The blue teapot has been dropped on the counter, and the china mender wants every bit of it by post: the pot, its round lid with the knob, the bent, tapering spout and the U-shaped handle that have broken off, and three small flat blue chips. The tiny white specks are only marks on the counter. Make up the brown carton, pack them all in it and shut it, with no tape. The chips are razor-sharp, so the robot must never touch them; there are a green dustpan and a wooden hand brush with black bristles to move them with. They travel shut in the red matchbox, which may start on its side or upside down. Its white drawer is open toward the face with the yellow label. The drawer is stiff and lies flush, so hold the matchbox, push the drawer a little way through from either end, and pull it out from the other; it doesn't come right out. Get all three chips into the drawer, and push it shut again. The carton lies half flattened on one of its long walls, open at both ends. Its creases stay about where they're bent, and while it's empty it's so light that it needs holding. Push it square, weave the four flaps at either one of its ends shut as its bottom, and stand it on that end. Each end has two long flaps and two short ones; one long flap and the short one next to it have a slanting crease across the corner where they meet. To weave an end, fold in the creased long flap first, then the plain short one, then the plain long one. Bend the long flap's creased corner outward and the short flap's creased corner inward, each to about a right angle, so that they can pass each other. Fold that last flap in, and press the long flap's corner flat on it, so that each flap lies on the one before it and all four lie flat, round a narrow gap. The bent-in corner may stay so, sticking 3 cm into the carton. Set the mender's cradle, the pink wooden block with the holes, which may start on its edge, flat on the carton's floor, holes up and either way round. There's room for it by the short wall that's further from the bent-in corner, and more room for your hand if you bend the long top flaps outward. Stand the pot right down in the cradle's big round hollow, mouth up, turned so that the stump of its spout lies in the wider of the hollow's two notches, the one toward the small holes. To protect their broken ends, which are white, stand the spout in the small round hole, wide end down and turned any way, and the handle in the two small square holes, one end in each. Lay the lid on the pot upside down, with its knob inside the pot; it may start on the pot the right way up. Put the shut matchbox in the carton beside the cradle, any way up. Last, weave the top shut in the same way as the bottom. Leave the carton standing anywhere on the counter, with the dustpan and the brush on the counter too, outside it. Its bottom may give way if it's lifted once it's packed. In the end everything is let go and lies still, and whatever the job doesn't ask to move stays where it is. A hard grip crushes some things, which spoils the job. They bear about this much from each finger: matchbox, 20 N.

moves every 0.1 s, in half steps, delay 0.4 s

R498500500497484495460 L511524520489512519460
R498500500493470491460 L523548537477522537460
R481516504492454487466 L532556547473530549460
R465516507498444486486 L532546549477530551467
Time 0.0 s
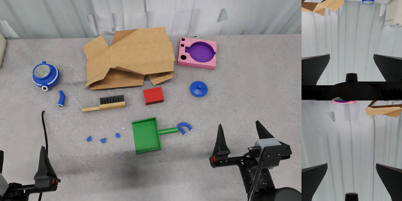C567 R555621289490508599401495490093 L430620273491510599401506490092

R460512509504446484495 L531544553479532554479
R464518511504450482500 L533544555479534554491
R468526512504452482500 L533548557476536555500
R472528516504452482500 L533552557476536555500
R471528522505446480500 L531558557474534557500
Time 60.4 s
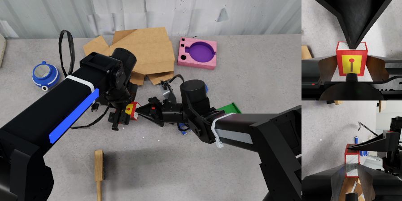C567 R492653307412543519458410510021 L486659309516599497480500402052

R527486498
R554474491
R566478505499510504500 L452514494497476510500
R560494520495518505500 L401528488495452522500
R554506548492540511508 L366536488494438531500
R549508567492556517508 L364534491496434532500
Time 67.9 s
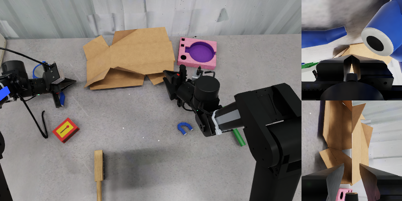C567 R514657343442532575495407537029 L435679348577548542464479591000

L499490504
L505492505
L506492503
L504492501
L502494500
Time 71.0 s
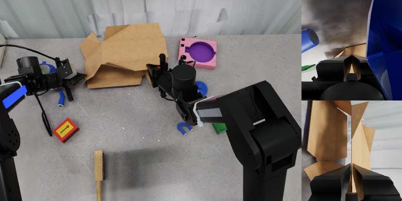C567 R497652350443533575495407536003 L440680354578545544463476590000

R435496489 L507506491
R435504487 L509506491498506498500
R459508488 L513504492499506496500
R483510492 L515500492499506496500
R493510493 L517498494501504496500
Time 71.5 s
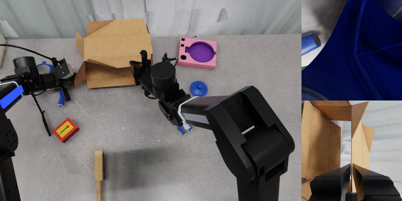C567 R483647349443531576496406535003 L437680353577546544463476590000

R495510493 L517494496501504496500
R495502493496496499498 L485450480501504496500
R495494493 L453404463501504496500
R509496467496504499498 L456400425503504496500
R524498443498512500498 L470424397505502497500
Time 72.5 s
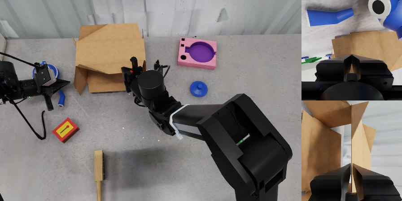C567 R481646339447533578497407537003 L431667333578547540464481591000

R543494435502522500498 L500480472
R529494464502516500498 L503490496
R514492488502508500498 L502490498
R508500501 L502490498
R506510501 L502490500
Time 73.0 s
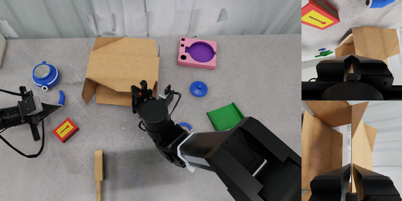C567 R490646323460533585503407537003 L429658313578547541465478591000

R506508501 L502492500
R504506499 L500494500
R504506499 L500496500
R505506497
R505506497
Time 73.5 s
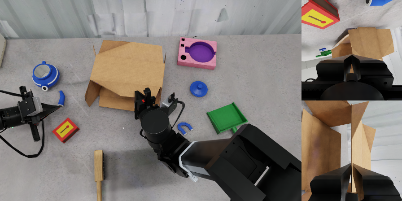C567 R491646321463532587505407536003 L430658313578546541465478591000

R505506497
R504506499
R502506498
R504506499
R502504498
R502504498
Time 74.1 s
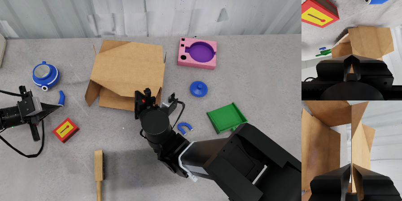C567 R491646321463531587505407535003 L430657313579546542465477591000

R500504498
R500504498
R500504498
hold
L533474509503504506500
L566448519506508515500
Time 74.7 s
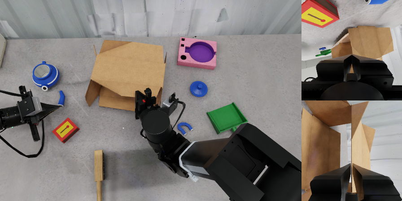C567 R492646321463531587505407535003 L430657313579546542465477591000

L585432528507512521500
L583438529505512523500
L575450526503508523500
L575454528505508523500
L566486531502504514500
L558518534501500508500
L537520537497496504500
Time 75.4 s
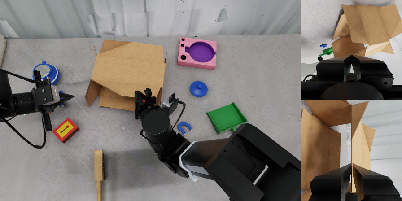C567 R492646321463531587505407535003 L446644317577552537477469592000

L524502544
L518492549
L522498547
L514506530
L504506517
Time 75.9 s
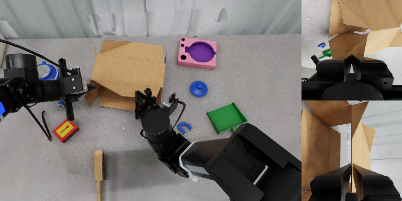C567 R492646321463531587505407536003 L461642323575557534483466593000

L478490495
L458478482
L431500476
L421530475
L416568476
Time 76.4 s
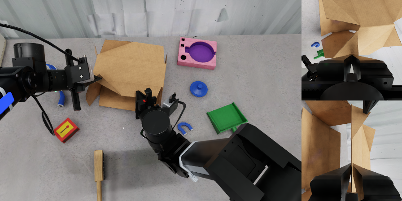C567 R492646322464531588505407535003 L464641329575557534482467593000

L414582480
L464576497
L512566514
L544540514506504501500
L546524504
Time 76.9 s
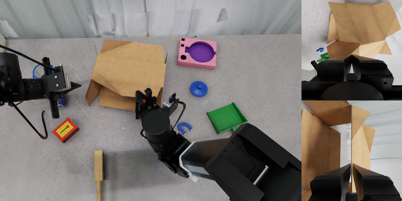C567 R492646321464531588505407535003 L444648324574557536480467592000

L541506497
L543496498
L542490500
L538488503
L529498512
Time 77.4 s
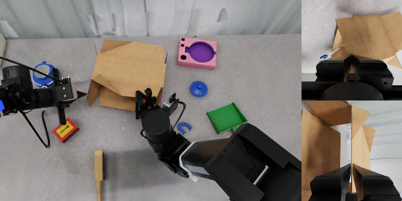C567 R492646321464531588505407535003 L451657323575556535482466592000

L524510519
L515522526
L508526529
L499518522499496504500
L496510514499496506500
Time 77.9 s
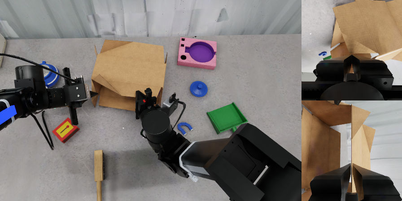C567 R492646321464531588505407536003 L459655323575556535482466592000

L477486493501496506500
L461466474
L468470480
L487488494
L502504498
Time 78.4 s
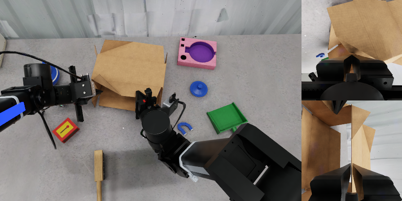C567 R492646321464531588505407536003 L461657325575556535482467593000

L502504498
L502504500
L502504500
hold
hold
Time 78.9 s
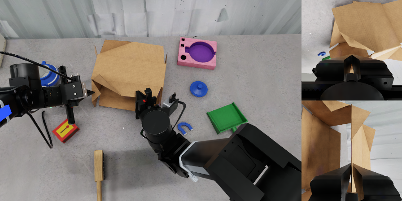C567 R492646321464531588505407536003 L457653323573557537481466592000

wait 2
R500500500500500500520 L492450517486476502540
R500500500500500500520 L484398532473450502540
R505494505504504501514 L482368546467434506540
R510476515509510505500 L484376546463428505540
R517468496509510505500 L514432542457426504537
R524466475508508503500 L540468544457426502522
R524466461506504503500 L576516547459428503507
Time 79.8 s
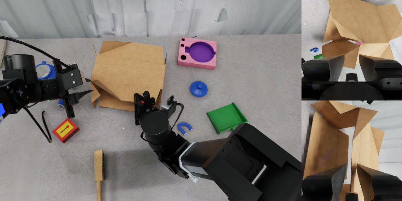C567 R490650319460537584501409540021 L456637328563563546462474589043

R522468459506504503500 L592546551461430505500
R517470478507490481478 L591562545465434505500
R512472500506476458478 L577560541471436506500
R511478510506464442490 L540562530483456504500
R507482507505460436500 L514572518494476503500
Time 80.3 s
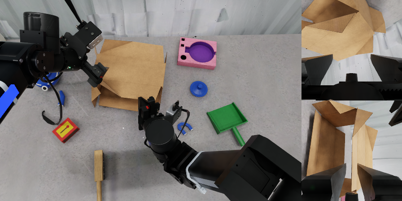C567 R494646313462534586503408538021 L467630338538578550426494567079

R507484505505460434500 L496558514500490502500
R509482507505460434500 L492542515506494503500
R511482508505460434500 L493524505506496501500
R511482506505460434500 L491528493
R511480506507460436500 L489526490
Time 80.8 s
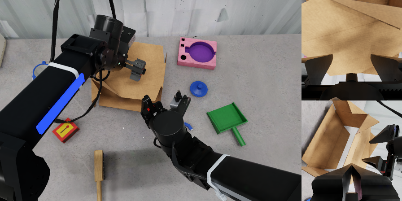C567 R497641312458548577459414531000 L482648344521588543409502542079

R513480508507460436500 L489524492495496503500
R513478510507460436500 L481524493493496505500
R513478512507460434500 L471526494493496505500
R513484510506476456500 L471526494493496505500
R509490505505490480500 L475526494493496505500
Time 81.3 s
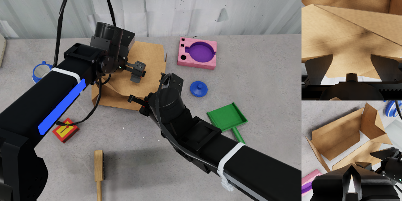C567 R498639313463566565420442512000 L483648345523585548409501541079

R505492507505498495500 L477526493493496507500
R501486510 L479526491493496507500
R501486510 L479526491493496507500
R501486510 L479526491493494505500
R499488510 L481524491493496505500
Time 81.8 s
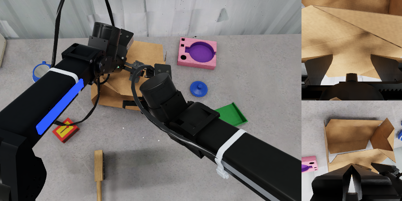C567 R500637313472576559405471493000 L482648345524584548409501542079

R499488508 L483524494493496505500
R499492506 L483524492493496505500
R499494504 L483524492493496507500
L483524492493496505500
L483524492491496505500
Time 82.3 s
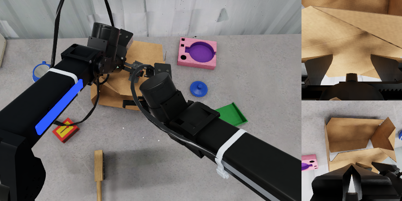C567 R500636314473575560404472492000 L482648345524584549409501542079

L483524492491496507500
L485524492493496507500
L485524492493496505500
L485522492493496505500
L487522492493496505500
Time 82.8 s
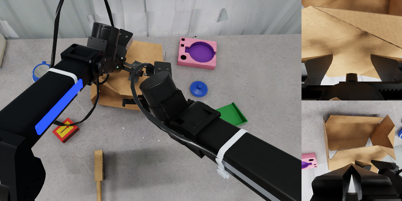C567 R500636314473575561405471492000 L481648345524584549409501542079

L487522492493496505500
L485522492493496505500
L485522492493496505500
L485522492493496505500
L487522492493496505500
L487522492493496505500
R491526521 L485522492493496505500
R484550544 L485522492493496505500
R486562526 L485522492493496505500
R490556497 L487522492493496505500
R492554487 L487522492493496505500
R495562489 L485522492493496505500
R500560500498504502500 L487522492493496505500
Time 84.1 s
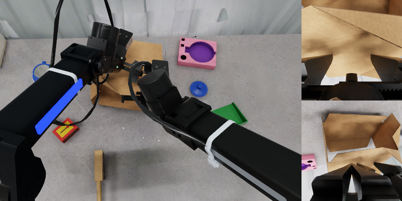C567 R499643319474575561404472493000 L481648345523584549409501542079

R501556506496510501500 L487522492493496505500
R503544508496522499500 L487522492493496505500
R505534509496532499500 L487522494493496505500
R505524511498540500500 L489522494493496505500
R507522511498542500500 L489522492495496503500
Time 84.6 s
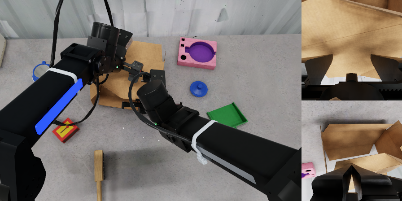C567 R498654320474574562405471494000 L481648345523584548409501542079

R509526523496530499500 L489522492495496503500
R513530536496518499500 L489522492493498505500
R513522526496508499500 L491522493493498505500
R509514505 L495520489494500503500
R505492476 L495518489494500503500
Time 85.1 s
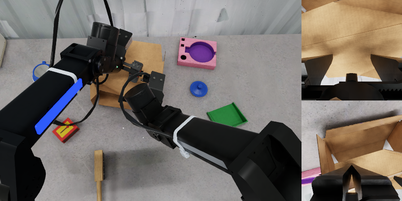C567 R498658323489574566406471516000 L481648345523584549409501541079

R506474454 L497518490494500503500
R515448448498496498500 L497518490494500503500
R525434453498490498500 L495518489494498503500
R540418459497482495500 L495518489494498503500
R548412458495474495500 L497518490494500503500
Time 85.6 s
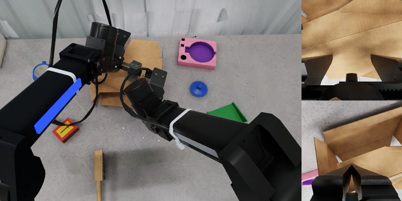C567 R499657325491574567407470522000 L480649346522584549409500541079

R557486455495468495500 L497518490494500503500
R557564451495464495500 L497518490494500503500
R544616460493466493500 L495518489494500503500
R525608477498472500500 L495518489494500503500
R499586508504482503500 L497518490494500503500
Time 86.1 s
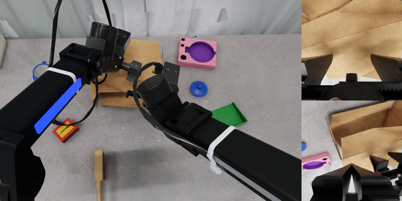C567 R507637317482572567406468508000 L480649346522585549409500541079

R486574526502490502500 L497518490494498501500
R464536527504494503500 L495518489494498501500
R451510518 L497518490494500503500
R444496514 L497518490494500503500
R449502515 L497518490494500503500
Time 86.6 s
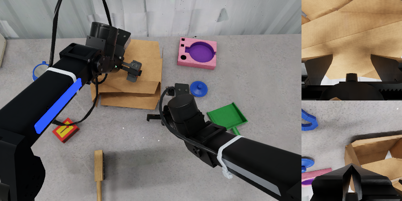C567 R514663313474576560404472494000 L480649346521585549409500541079

R459506523 L495518489494500503500
R466506530 L495518489494500503500
R477506537 L497518490494500503500
R484504542 L497518490494498503500
R492504527 L497518490494500501500
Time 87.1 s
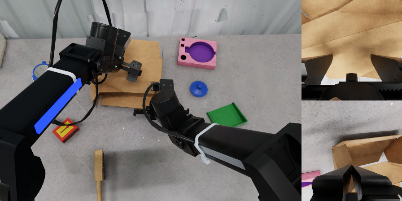C567 R504663319472574562405472491000 L480649346521585549409500540079

R501504510 L497518490494500503500
R509486475 L497518490494500503500
R515468450 L497518490494500503500
R512476457 L497518490494500503500
R503498476 L497518490494500503500
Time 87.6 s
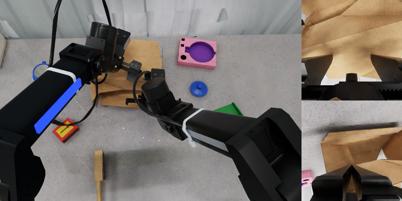C567 R499663326472574561405471492000 L479649346521585549408500540079

R506514487494502499500 L497518490494500501500
R504514488 L497518490494500503500
R504512488 L497518490494500503500
R503510490 L497518490494500503500
R501508492 L497518490494500503500
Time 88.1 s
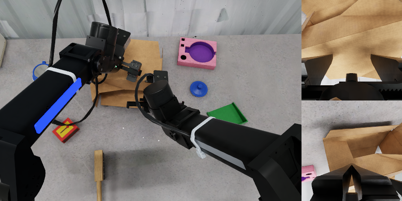C567 R500657322472573562405471492000 L479649346521585549408500540079

R499504496 L497518490494500501500
R501504496 L497518490494500501500
L497518490494500503500
L497518490494500503500
L497518490494500503500
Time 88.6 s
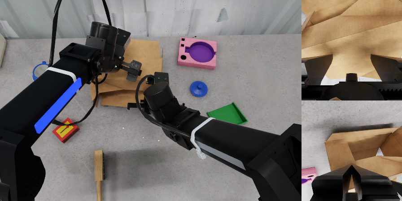C567 R501659321472574561405471492000 L479649346521585549408500540079

L497518490494500501500
R495530489521490493500 L497518490494500501500
R493560477542478488500 L497518490494500501500
R490572472555472481500 L497518490494500501500
R486554484565472485500 L497518490494500501500
R482538496566474489500 L497518490494500503500
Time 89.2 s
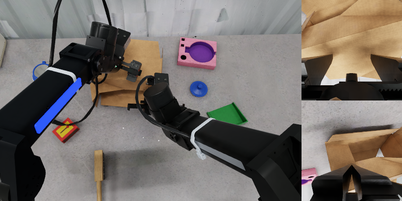C567 R501660320472574562405471492000 L479649346521585549408500540079

R484532498562474490500 L497518490494500503500
R476522525541484496500 L497518490494500503500
R469520546522494499500 L497518490494500503500
R479484552510498501500 L497518490494500501500
R497460534 L497518490494500501500
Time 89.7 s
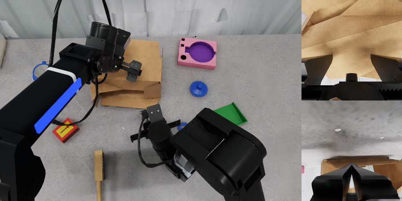C567 R499681312465549580408495462000 L479649346521585549408500540079

R503446535 L497518490494500501500
R503450541 L497518490494500501500
R505462553 L497518490494500501500
R506468561 L497518490494500503500
R504478541 L498518488494500503500
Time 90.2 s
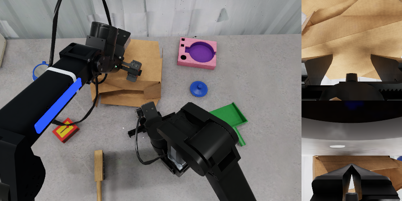C567 R496677321463542583408499460000 L479649346521585549408500540079

R501482522 L500518486494500503500
R509474481506502503500 L500518488494500501500
R517464450506502503500 L498518488494500503500
R512470459 L500518488494502503500
R502484486 L500518488494502503500
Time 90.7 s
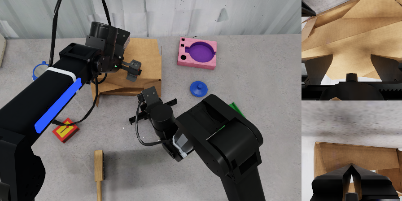C567 R497674329462544582409499458000 L479649346521584549408500540079

R502492502 L500518488494500503500
R502494502 L500518488494500503500
R502494502 L498518488494500503500
R500494502 L498518488494500503500
R500496500 L500518488494500503500
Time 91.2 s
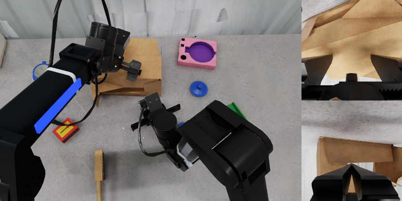C567 R499670323462542583409500459000 L479649346521584550408500540079

L500518488494500503500
L500518488494500503500
L498518488494502503500
L500518488494502503500
L500518486494500503500
L500518486492500503500
